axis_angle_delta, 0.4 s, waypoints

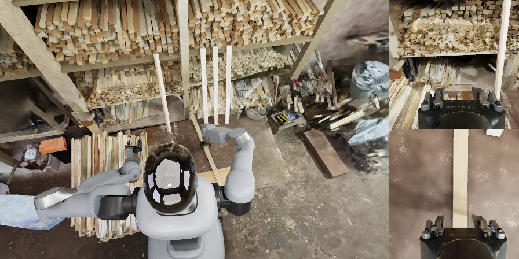R 515 -176 27, 7 2 -100, 29 -96 0, 55. L 453 276 331, 84 11 -53, 13 -99 -1, 55. Camera -174 -48 1597, 47 -3 -88, -6 -100 0

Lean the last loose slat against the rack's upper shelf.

right position: -0.1 -0.4 -1.5; rotation: -0.46 -0.52 -0.71 0.8; gripper: 5.6
left position: 0.0 0.0 0.0; rotation: -0.97 0.14 0.19 0.1; gripper: 5.6
